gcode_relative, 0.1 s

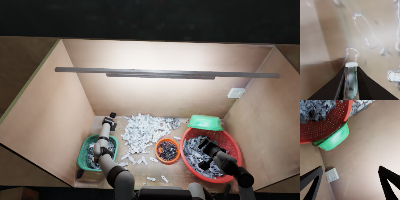R 277 -264 418, 77 1 -64, 33 85 41, 89. L 571 361 46, 31 -7 -95, -24 -97 -1, 19. Camera -91 66 1234, 63 -1 -77, 1 -100 2

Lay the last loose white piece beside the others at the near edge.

T2 G91 G1 X-2.3 Y-5.3 Z1.8 A-0.1 B0.0 C-1.6 S0.0
